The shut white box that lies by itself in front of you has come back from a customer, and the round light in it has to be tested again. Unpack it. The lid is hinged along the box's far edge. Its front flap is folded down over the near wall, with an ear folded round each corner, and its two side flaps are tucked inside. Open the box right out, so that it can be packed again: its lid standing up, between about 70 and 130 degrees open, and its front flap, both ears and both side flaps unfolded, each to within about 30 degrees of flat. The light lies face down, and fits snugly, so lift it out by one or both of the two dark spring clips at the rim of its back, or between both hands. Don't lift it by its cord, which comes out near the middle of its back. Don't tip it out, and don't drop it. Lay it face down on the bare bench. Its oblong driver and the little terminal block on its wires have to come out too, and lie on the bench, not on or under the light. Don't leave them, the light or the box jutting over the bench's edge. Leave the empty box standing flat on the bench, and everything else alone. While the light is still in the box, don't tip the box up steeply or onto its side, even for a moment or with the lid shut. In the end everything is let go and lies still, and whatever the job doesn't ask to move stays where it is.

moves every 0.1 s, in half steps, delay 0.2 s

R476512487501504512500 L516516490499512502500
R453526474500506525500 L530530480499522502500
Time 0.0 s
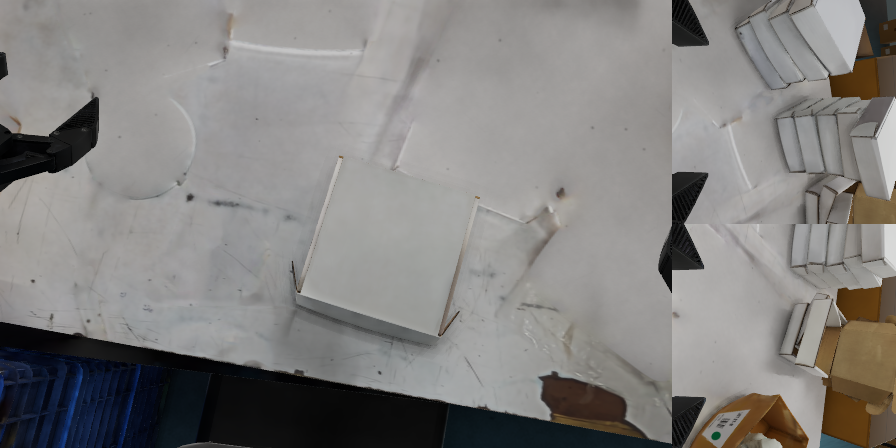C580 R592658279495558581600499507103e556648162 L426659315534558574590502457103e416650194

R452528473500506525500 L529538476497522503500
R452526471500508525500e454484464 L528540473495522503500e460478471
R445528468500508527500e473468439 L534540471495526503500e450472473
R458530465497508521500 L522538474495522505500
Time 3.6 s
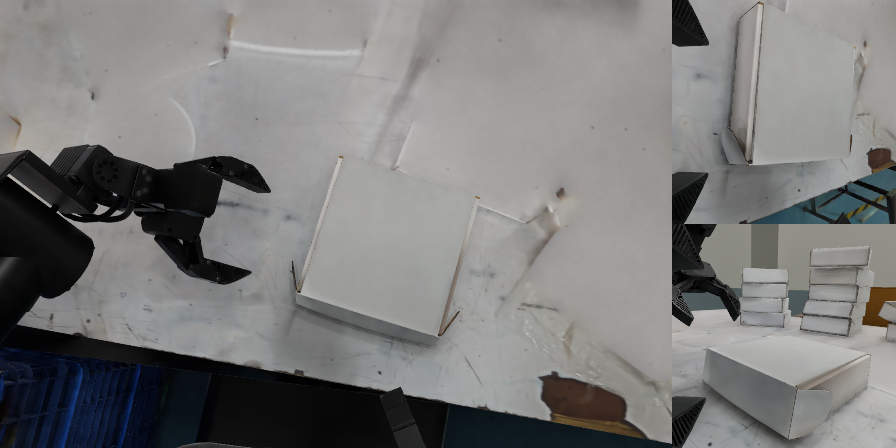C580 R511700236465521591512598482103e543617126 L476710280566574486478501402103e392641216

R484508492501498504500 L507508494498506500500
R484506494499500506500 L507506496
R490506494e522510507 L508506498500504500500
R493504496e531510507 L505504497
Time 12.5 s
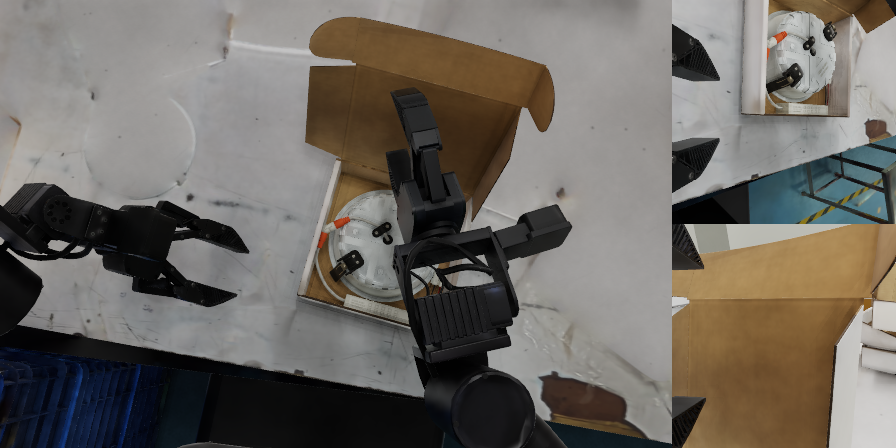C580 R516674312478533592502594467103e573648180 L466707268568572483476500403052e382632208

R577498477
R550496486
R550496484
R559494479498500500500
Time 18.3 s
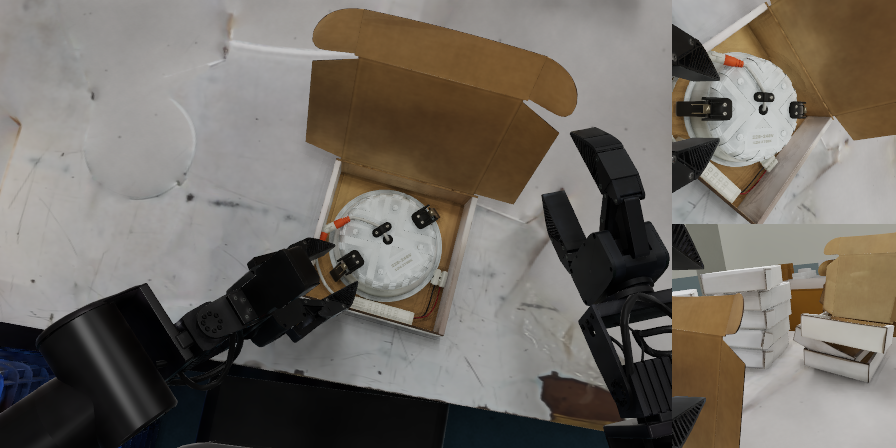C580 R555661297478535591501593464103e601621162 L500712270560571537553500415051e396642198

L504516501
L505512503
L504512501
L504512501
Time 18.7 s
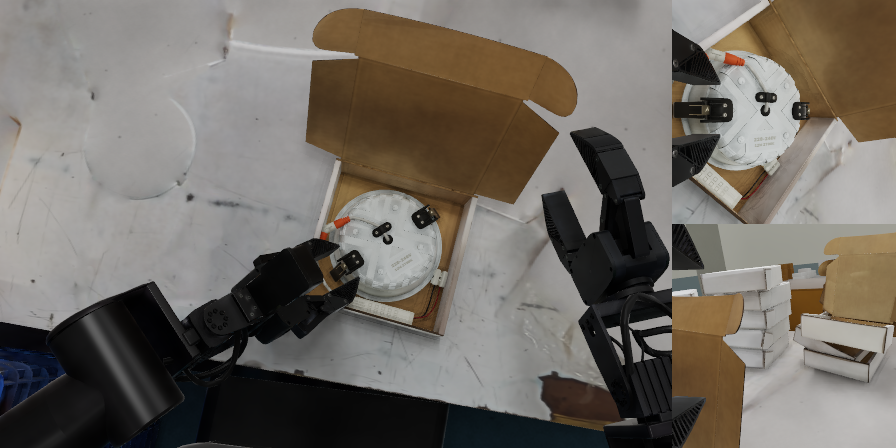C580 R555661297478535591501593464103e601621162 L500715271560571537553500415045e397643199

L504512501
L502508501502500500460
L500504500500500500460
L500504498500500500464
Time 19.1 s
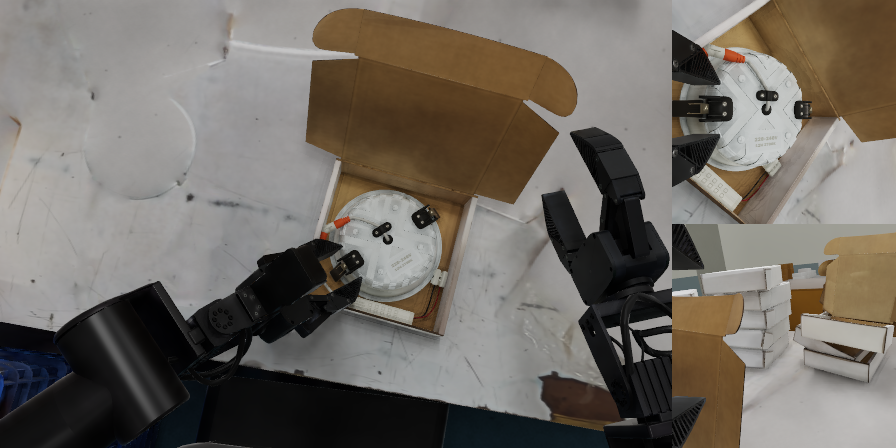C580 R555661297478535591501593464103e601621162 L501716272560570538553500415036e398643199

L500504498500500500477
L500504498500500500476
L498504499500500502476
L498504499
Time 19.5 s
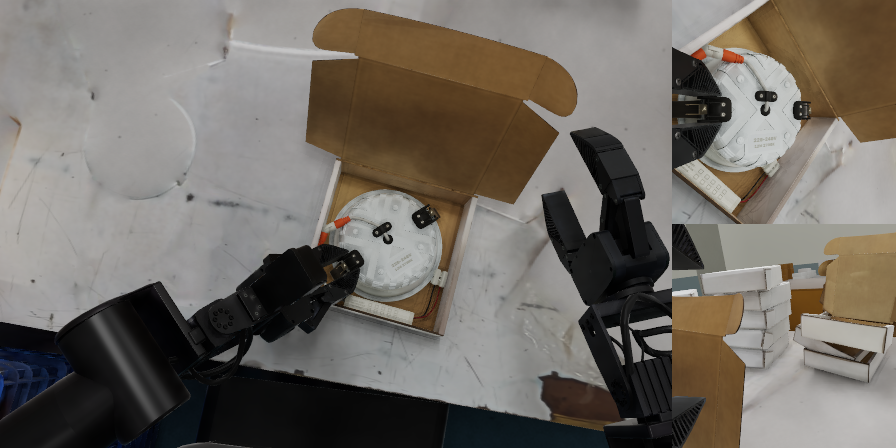C580 R555661297478535591501593464103e601621162 L501716272561570538553500415024e398643199

L500502498
L500502498
L500504498
L498504499
L498502499
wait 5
L498458499
L498414499498500500490
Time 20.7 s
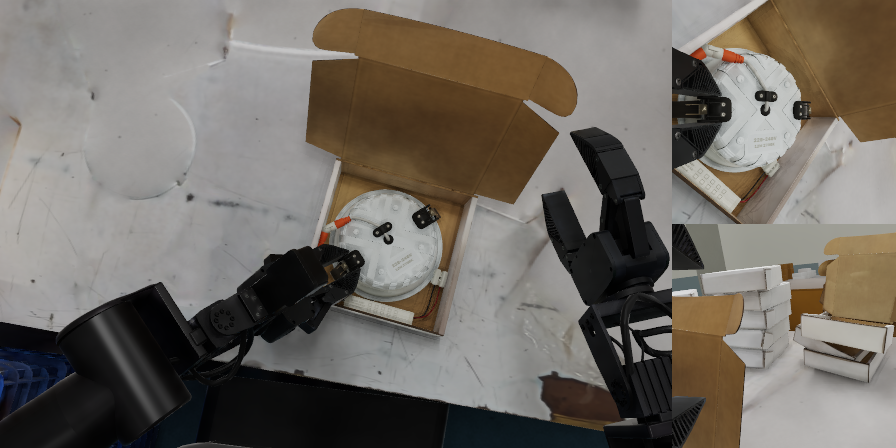C580 R555661297478535591501593464103e601621162 L502716272560570538553501415024e398643199

L502380508
L506368517504500493490
L502382516507512486490
L502392516511524477490
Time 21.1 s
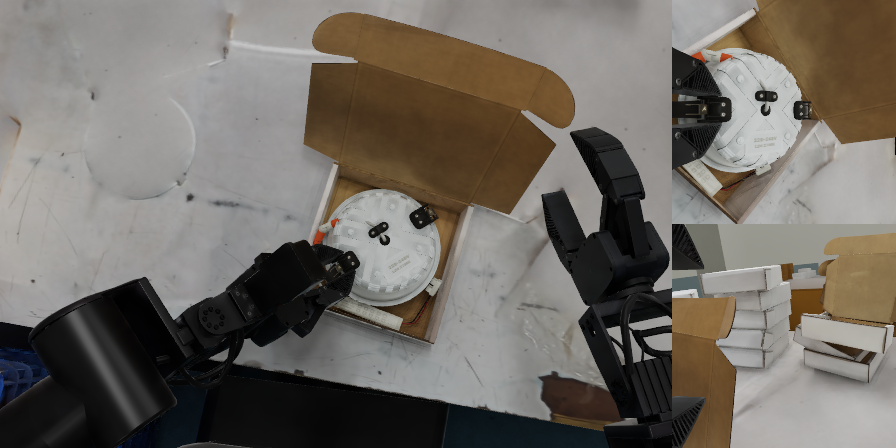C580 R555661297478535591501593464103e601621162 L499700270558573536553499415024e394641200

L486400520513528478490
L481398515511528479490
L483394514511528479490
L481396517513528478490
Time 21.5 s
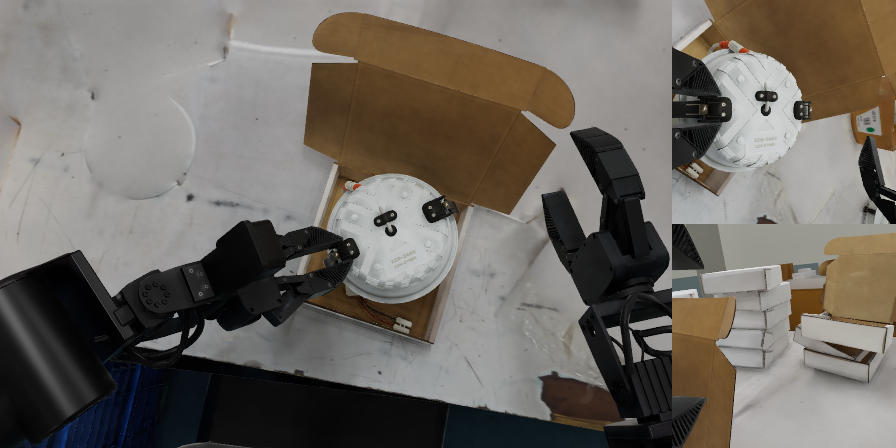C580 R555661297478535591501593464103e601621162 L498681272574562526536496407024e385634203

L479396515512526481490
L477396514508522484490
L477388514509518486490
L476380512509516486490
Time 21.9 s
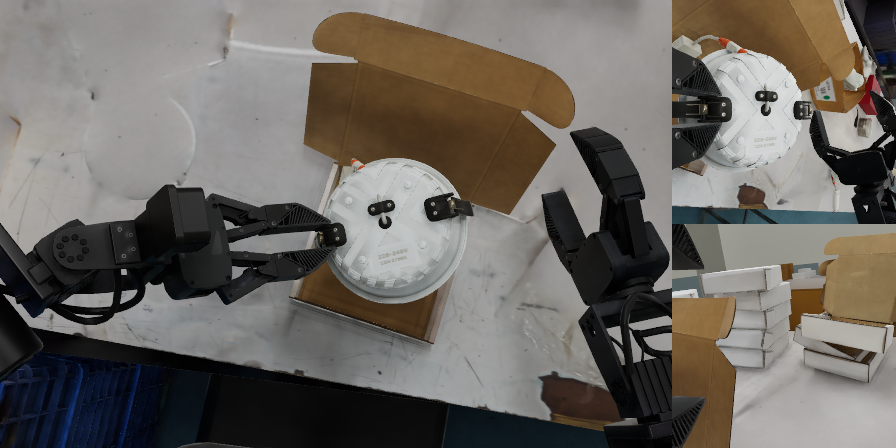C580 R555661297478535591501593464103e601621162 L493663273585551514518496402024e377626206

L474378511507514486490
L474380511507514488490e484480518
L484424512508508492490e488486517
L496468507507504496490
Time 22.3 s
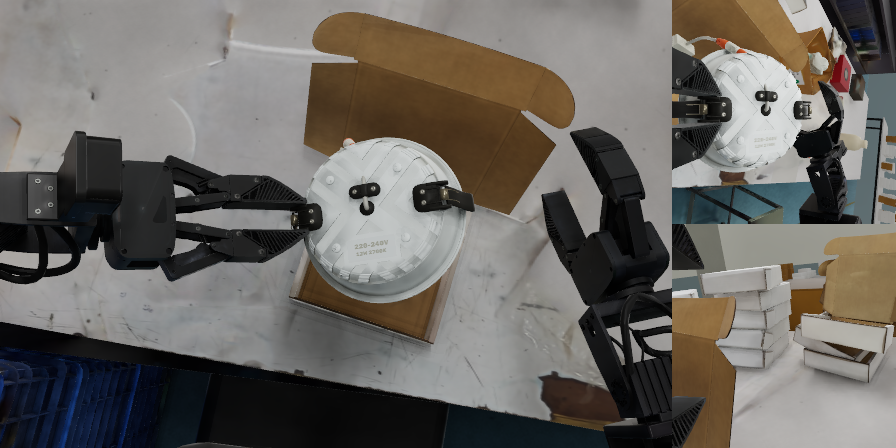C580 R555661297478535591501593464103e601621162 L488641274590542505507496400024e374622208

L504488499
L506488499
L506488499
L504486499
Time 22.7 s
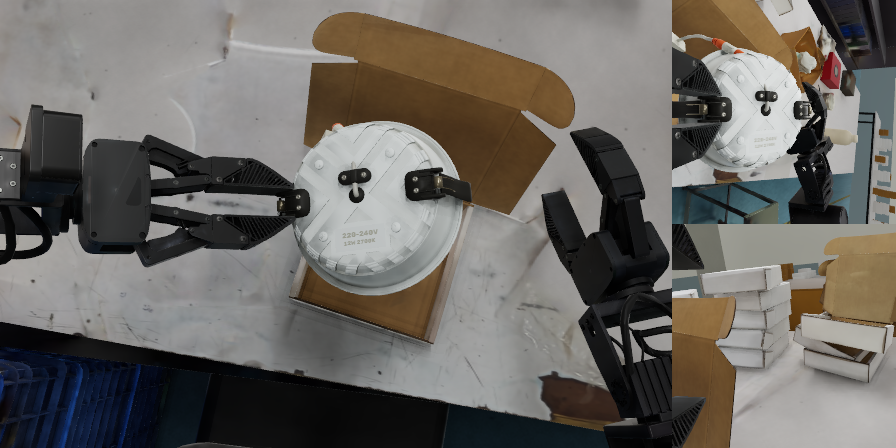C580 R555661297478535591501593464103e601621162 L487638275591542505507498400024e373621209

L504490499
L502494500
L501496498
hold
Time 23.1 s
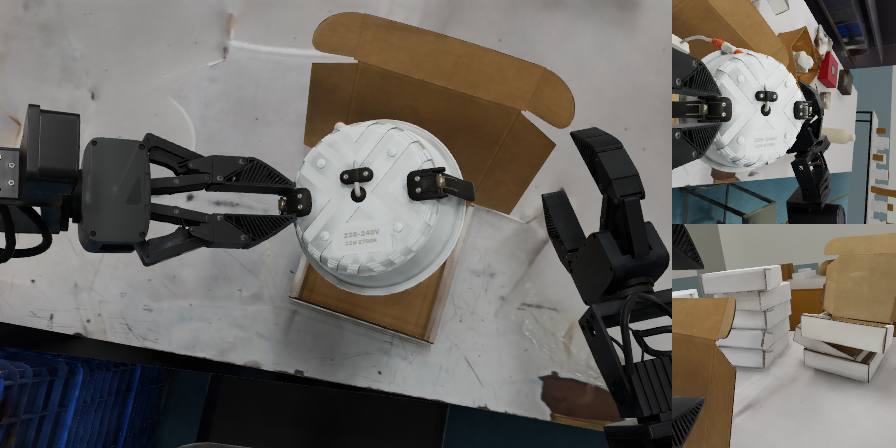C580 R555661297478535591501593464103e601621162 L487637276591541505506499400024e373621209

hold
hold
hold
hold
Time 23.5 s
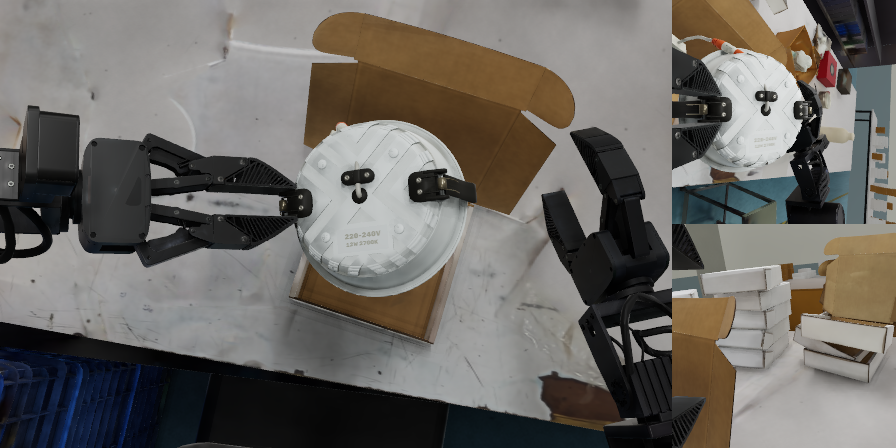C580 R555661297478535591501593464103e601621162 L487637275591541505506499400024e373621209

hold
L475498514500502500490
L447496527500504502490
L432498541500502502490
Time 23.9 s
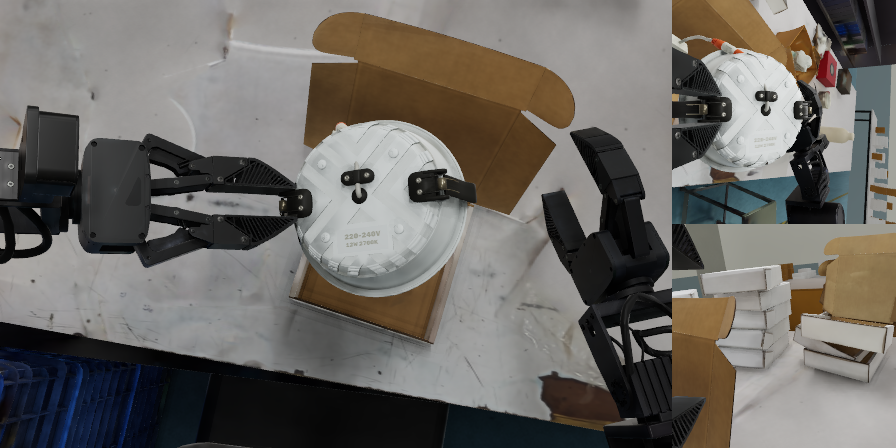C580 R555661297478535591501593464103e601621162 L486636275591540503504499400024e373621209

L432500541500504502490
L432502543500504500490
L435502545500504500490
L441504552500504502490
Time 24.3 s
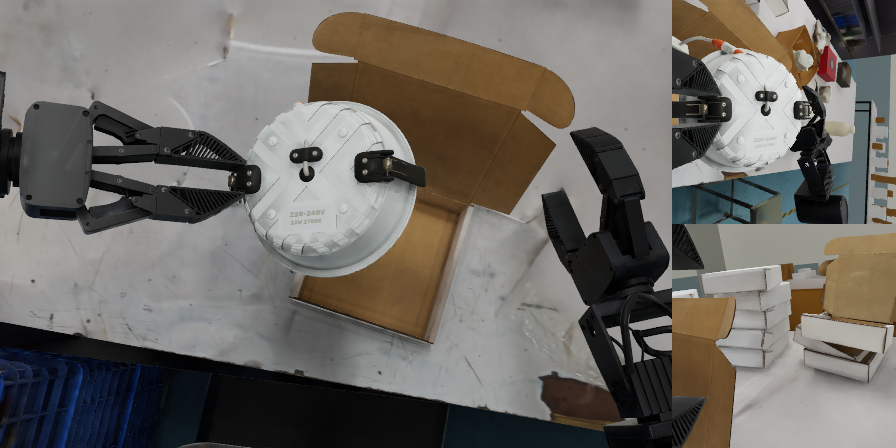C580 R555661297478535591501593464103e601621162 L473636282591541499499500400024e371619210

L444508559501504504490
L449510560501504504490
L455514562501504504490
L461516567501504504490
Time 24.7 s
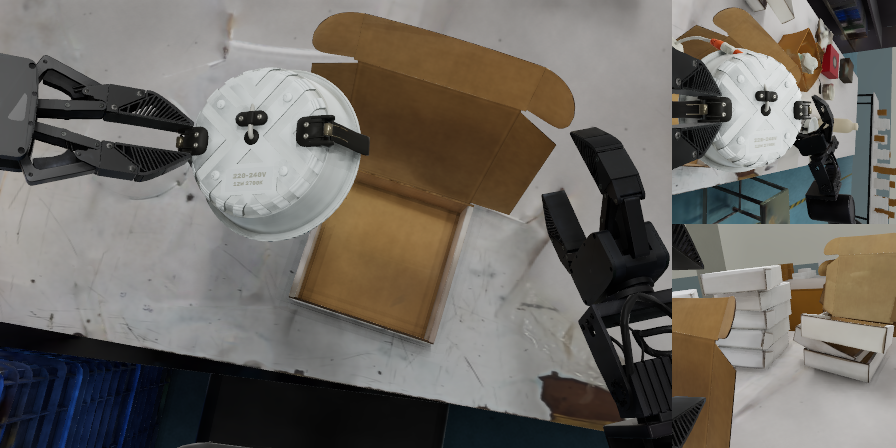C580 R555661297478535591501593464103e601621162 L462637292591542496496500400024e370616216

L465518568501504504490
L462526563501504504490
L460534557501504504490
L461538553499502504490
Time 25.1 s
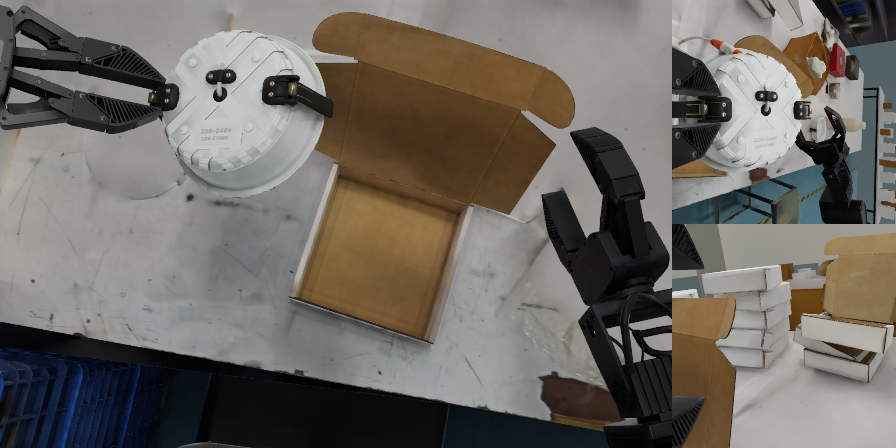C580 R555661297478535591501593464103e601621162 L455642303590544492491500400024e369614226

L463544527500500508490
L462552505503500512490
L463560491501500512490
L463564482498498511490
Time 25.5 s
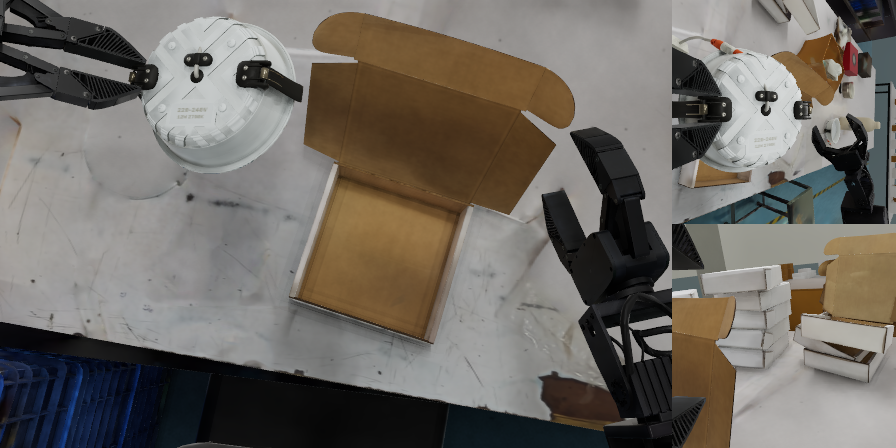C580 R555661297478535591501593464103e601621162 L447651309587549491489501401024e370614231

L465564476498500509490
L465566474498498509490
L465566474498498509490
L465564474498498509490
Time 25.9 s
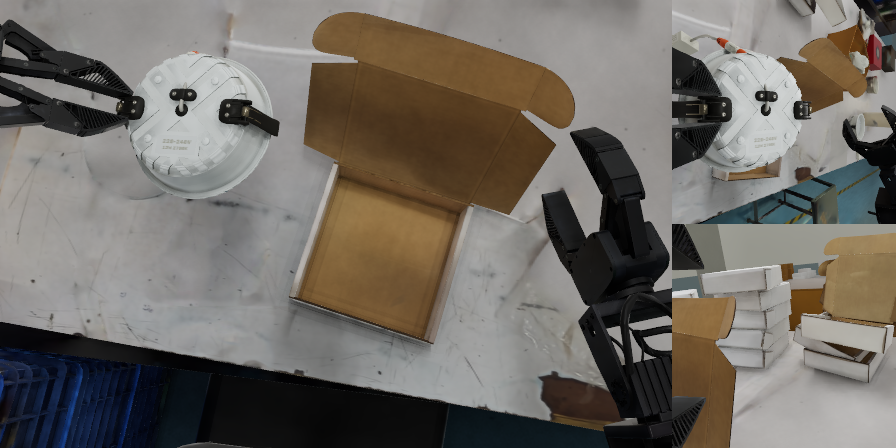C580 R555661297478535591501593464103e601621162 L441663304583555491489501401024e370614227

L465564474498498509490
L465564476500498508490
L465564476500498508490
L465564474498496507490
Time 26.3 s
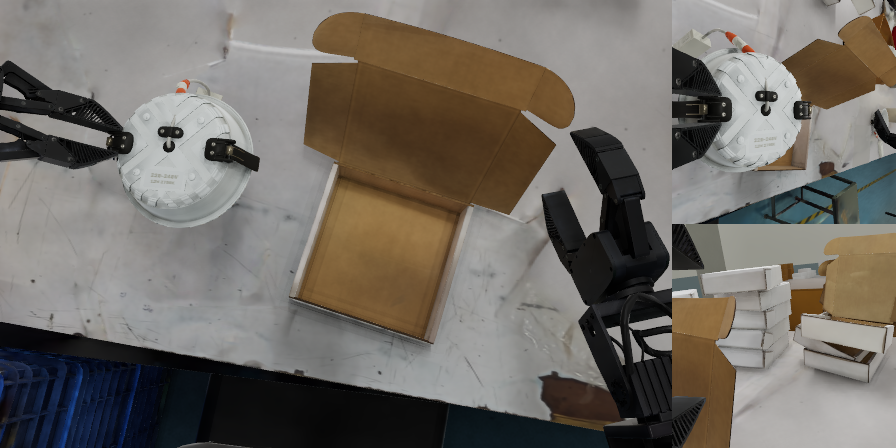C580 R555661297478535591501593464103e601621162 L434675299579560491488501401024e370616223

L465566474498496507490
L465568474498498509490
L467566473498498509490
L467564475500498510490
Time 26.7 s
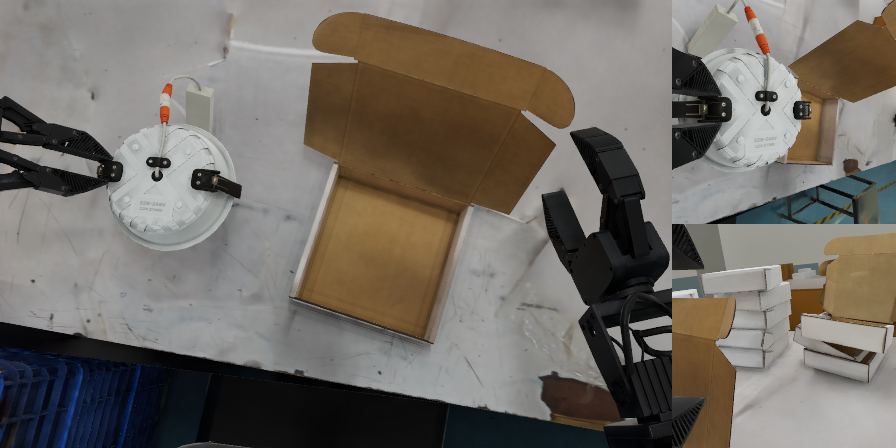C580 R555661297478535591501593464103e601621162 L427688294576564492489501401024e371618220

L467566473500498510490
L467564473498498511490
L470564477498496507490
L475558483
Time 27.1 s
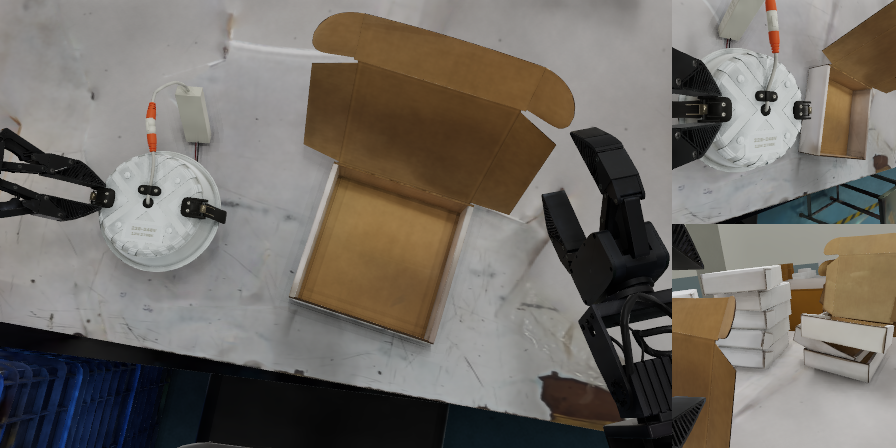C580 R555661297478535591501593464103e601621162 L421700289571570492488501401024e373621218

L481550490
L486538495
L489528497
L491524498
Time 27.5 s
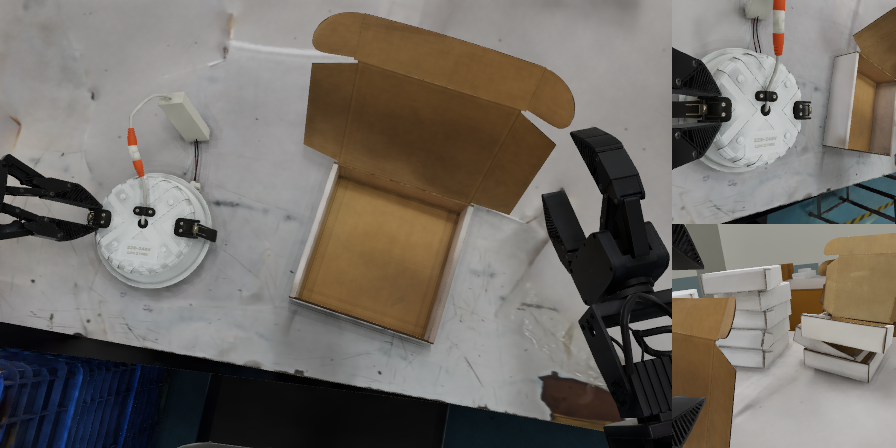C580 R555661297478535591501593464103e601621162 L417710286571570493489501401024e375625219

L494522501
L497518503
L499514502
L496514501
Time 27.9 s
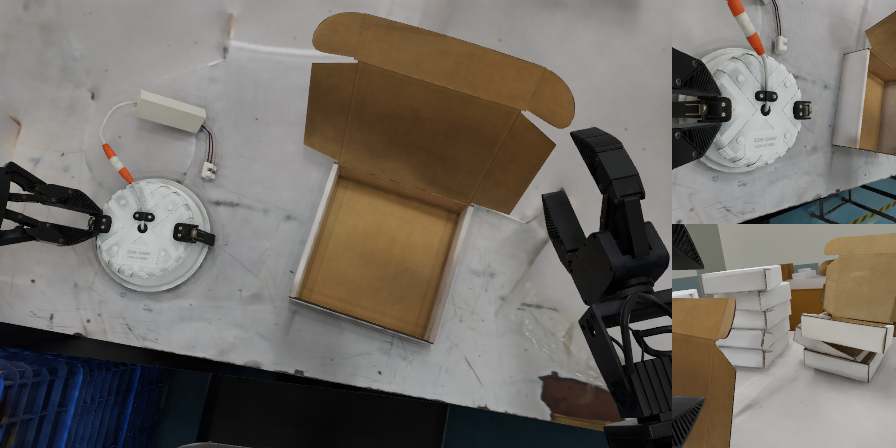C580 R555661297478535591501593464103e601621162 L416715285571570493489500401024e377627220

L496514501
L496514501
L498512500
L498508500
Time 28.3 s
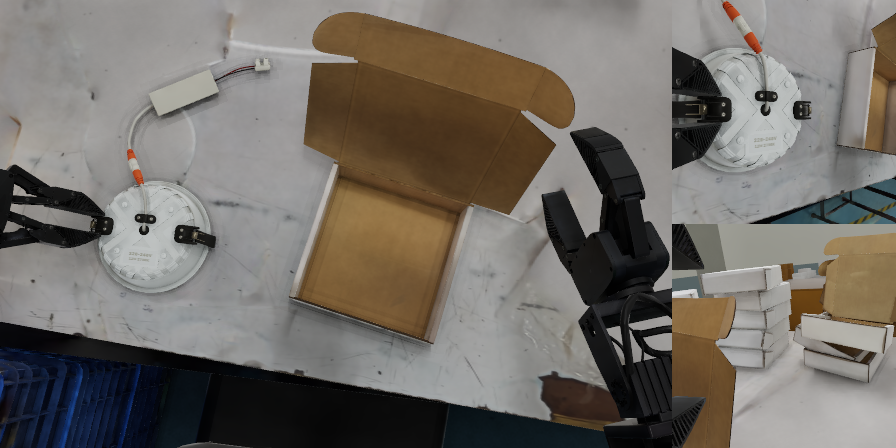C580 R555661297478535591501593464103e601621162 L416717285571570493489501401024e379629221

L498504500
L496504501
L496504501
L496504501
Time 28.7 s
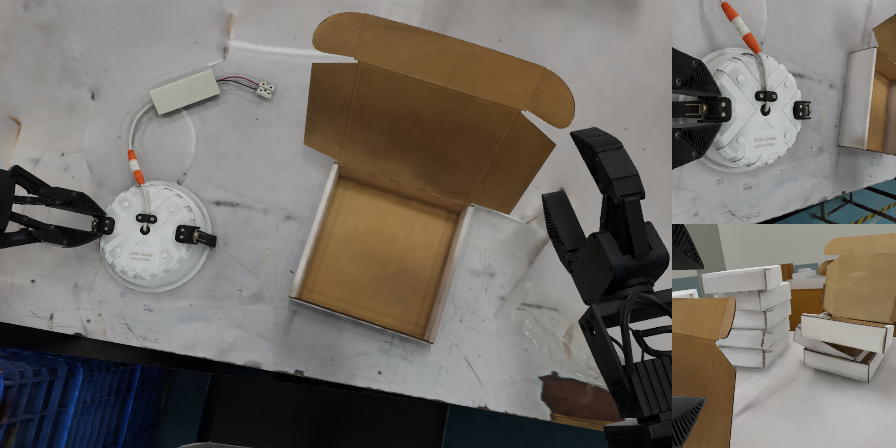C580 R555661297478535591501593464103e601621162 L416717285571570493489501401024e379629222

L498504500
L498504500
L498504500
L498504499498500500523
L498502499498500500523
L498502499500500500520
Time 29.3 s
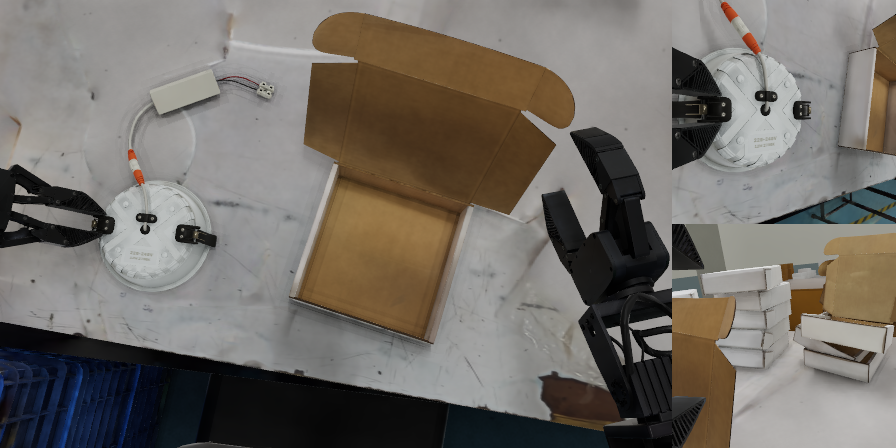C580 R555661297478535591501593464103e601621162 L416717285571570493489501401025e380629222

L498502499500500500508
L498500500
L500500500
hold
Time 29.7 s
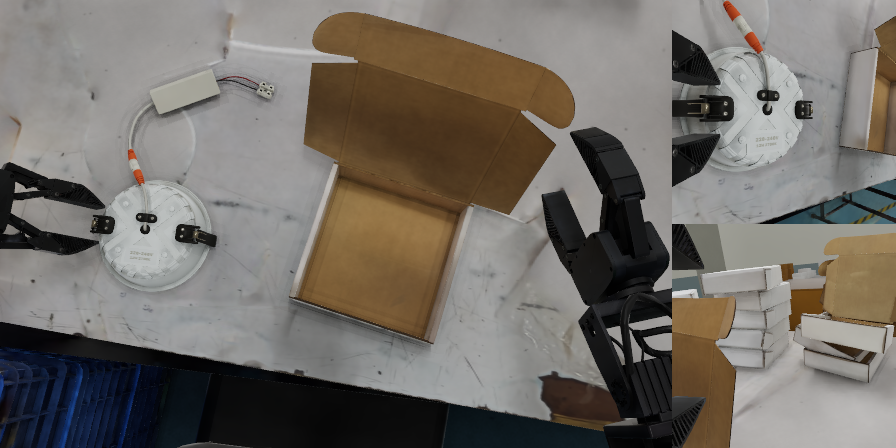C580 R555661297478535591501593464103e601621162 L416718285571570493490500401045e379628222

hold
L480462501
L458422504
L439404504
L440408498
L464448494
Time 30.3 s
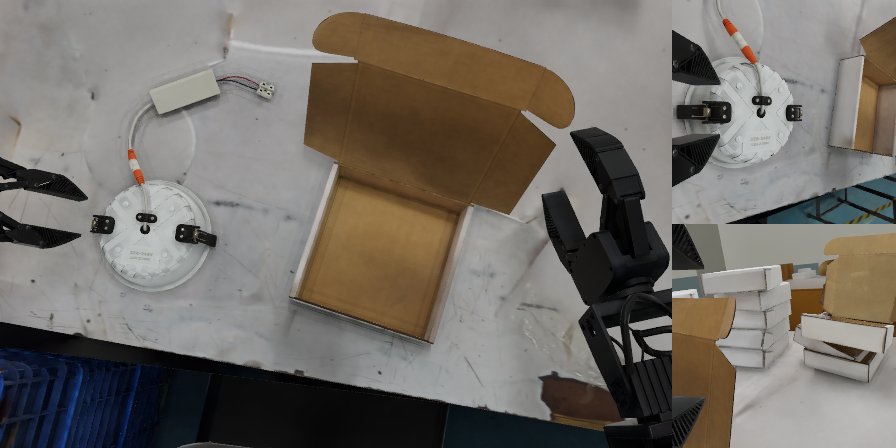C580 R555661297478535591501593464103e601621162 L410705287572569494490501400045e375623220

L484486494
L499502494
hold
hold
